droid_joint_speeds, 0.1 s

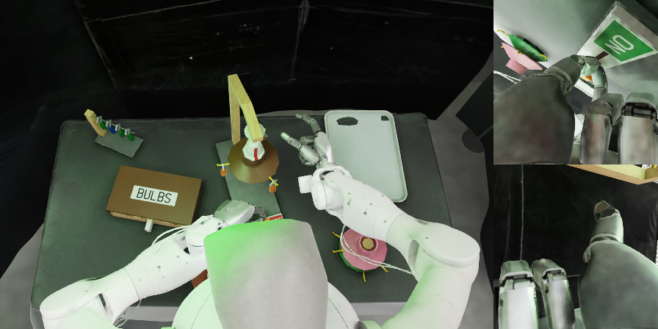R joints 63 -40 -2 76 -6 -32 25, 589 -100 158, 51 86 4, -77 44 46, 95, tips -62 -42 198, -64 -157 197, -26 -77 97, -6 -80 91, 13 -87 81. L joints 34 -40 20 101 -110 -3 -19, 353 -19 34, -6 -56 -82, 99 -11 0, 0, tips -37 93 187, -39 98 187, -25 79 97, -4 81 92, 15 86 82. Camera 48 38 1169, 40 -2 -92, -3 -100 0

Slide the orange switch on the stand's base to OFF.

[0.00, 0.00, 0.00, 0.00, 0.00, 0.00, 0.00, 0.00, 0.000, 0.000, 0.000, 0.000, 0.000, 0.000, 0.000, 0.000, 0.000, 0.000, 0.000, 0.000, 0.000, 0.000, 0.000, -0.03, -0.36, 0.09, 0.37, 0.17, 0.04, 0.12, 0.58, -0.046, -0.077, 0.049, -0.027, 0.086, 0.045, 0.000, 0.000, 0.000, 0.000, 0.000, 0.000, 0.000, 0.000, 0.000]
